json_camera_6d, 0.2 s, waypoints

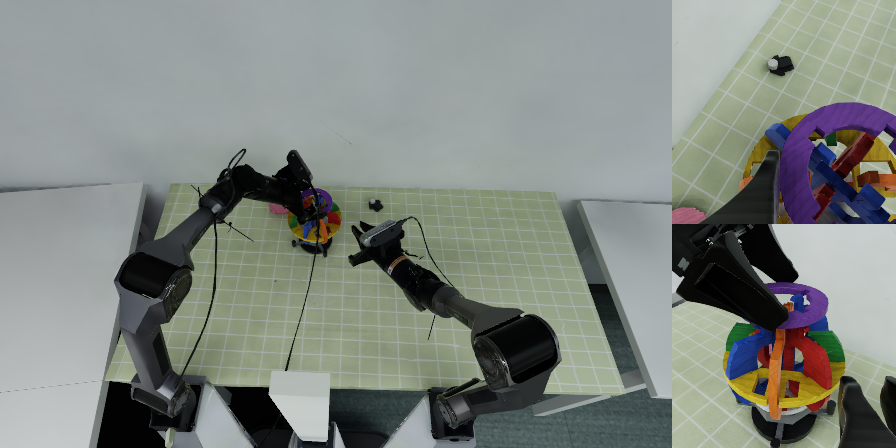R 56 11 901, -53 -55 64, 84 -45 31, 16. L -56 -58 933, 64 12 75, 44 74 -50, 89. Camera 944, 2 -55 -83
{"right": {"position": [0.056, 0.011, 0.901], "rotation": [-0.111, -0.704, -0.701, 0.838, -0.446, 0.315], "gripper": 0.016}, "left": {"position": [-0.056, -0.058, 0.933], "rotation": [0.623, -0.656, -0.426, 0.443, 0.745, -0.499], "gripper": 0.089}}

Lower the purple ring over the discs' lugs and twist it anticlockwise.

{"right": {"position": [0.056, 0.011, 0.901], "rotation": [-0.111, -0.704, -0.701, 0.838, -0.446, 0.315], "gripper": 0.015}, "left": {"position": [-0.057, -0.058, 0.939], "rotation": [0.619, -0.657, -0.430, 0.454, 0.746, -0.487], "gripper": 0.048}}
